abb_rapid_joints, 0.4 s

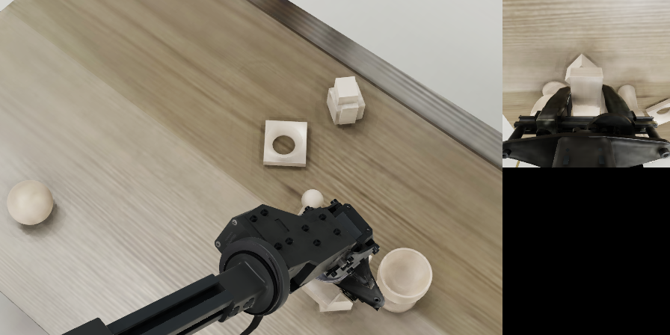R joints -11 6 31 5 39 -9, 311 -54 64, 26 -1 -97, 9 100 1, 28. Camera 83 -136 750, 34 26 -90, 61 -79 0
MoveAbsJ [-11.2,5.6,30.8,4.7,39.2,-9.3], vmax, fine, tool0;
g_MoveTo 28.4;

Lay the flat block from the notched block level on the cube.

MoveAbsJ [-11.7,6.5,32.2,5.1,36.5,-9.8], vmax, fine, tool0;
g_MoveTo 17.7;
